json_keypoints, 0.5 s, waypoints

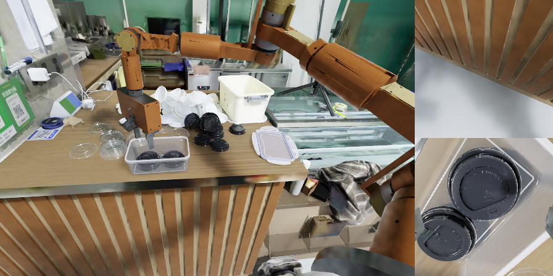R 644 -135 102, 0 0 -100, 97 24 0, 70. L 651 474 -329, 74 1 -67, 0 -100 -2, 84. Base. Head -32 34. Camera 107 -27 460, 70 -45 -56, -52 -85 4
{"right": {"points": [643.7, -135.1, 222.2, 600.1, -146.4, 102.2, 687.4, -124.4, 102.2]}, "left": {"points": [562.3, 472.1, -248.5, 651.2, 422.0, -330.2, 650.8, 525.7, -328.4]}, "base": [0.0, 0.0, 0.000], "head": [-0.551, 0.599]}

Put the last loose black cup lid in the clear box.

{"right": {"points": [661.8, -312.2, 268.8, 626.3, -338.0, 148.4, 712.8, -312.9, 151.2]}, "left": {"points": [562.3, 472.1, -248.5, 651.2, 422.1, -330.2, 650.8, 525.7, -328.4]}, "base": [0.0, 0.0, 0.001], "head": [-0.550, 0.598]}
